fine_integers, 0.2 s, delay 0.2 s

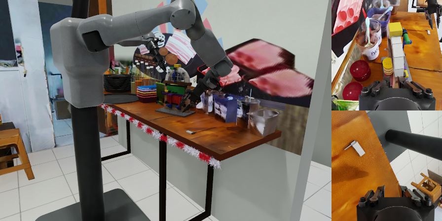R 426 -244 111, -32 55 -77, -76 33 56, 34. L 622 187 287, 9 -64 -76, -99 -14 0, 19. Camera -308 -1114 399, 57 78 -25, 81 -58 1
42555,-24367,11116,14747,-25568,-10703,3376,62159,18722,28724,19550,-16973,7134,1898

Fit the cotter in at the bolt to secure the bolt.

42161,-26187,9606,18217,-24036,-5083,3446,62136,18714,28705,19537,-16986,7121,1929
